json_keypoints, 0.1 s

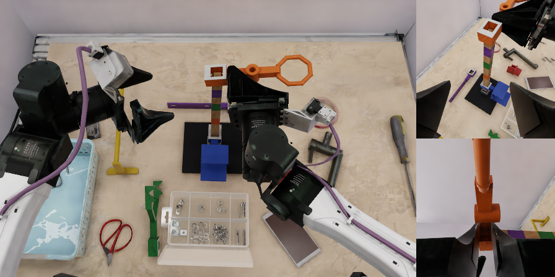R 378 -42 382, 100 -2 1, 1 -13 -99, 16. L 343 107 381, 48 -86 -17, -87 -49 -1, 88. Camera -7 1 983, 40 2 -92, 0 -100 -2
{"right": {"points": [258.5, -39.3, 380.6, 378.3, -39.9, 399.8, 378.6, -44.5, 364.1]}, "left": {"points": [284.6, 209.7, 401.4, 295.7, 80.3, 380.4, 389.8, 133.3, 381.5]}}

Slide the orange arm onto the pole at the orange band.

{"right": {"points": [260.3, -38.7, 365.9, 380.2, -40.2, 377.6, 380.4, -42.7, 357.7]}, "left": {"points": [284.4, 209.7, 401.5, 295.3, 80.1, 380.4, 389.9, 133.4, 381.5]}}
